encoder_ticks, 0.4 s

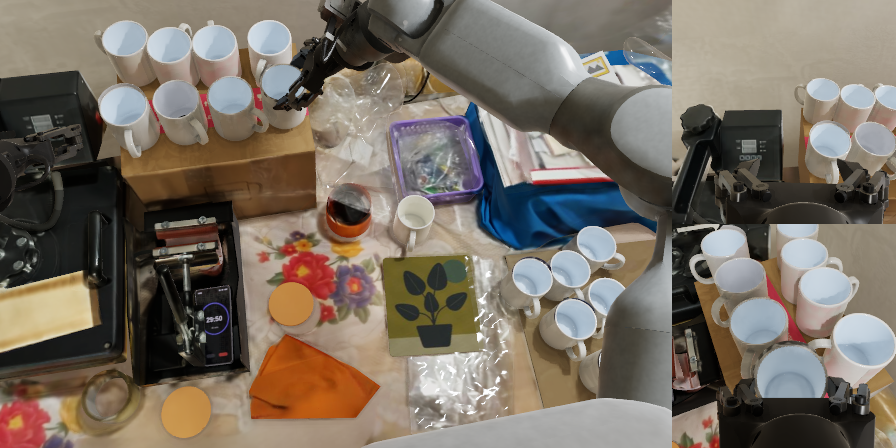R joints 43 66 -88 57 79 -29 -41, 717 1 341, 30 55 -78, 91 -40 6, 76. L joints 97 25 -70 -107 -127 32 -33, 604 332 463, 77 -4 -64, -6 -100 0, 89. Camera 110 17 1087, 42 -7 -91, -18 -98 0
2532,2804,1048,2694,2948,1723,1587,76,3148,2331,1254,835,599,2417,1672,89

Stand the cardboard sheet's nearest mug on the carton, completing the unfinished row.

2543,2826,1003,2682,2990,1749,1594,60,3148,2331,1254,835,599,2417,1672,89
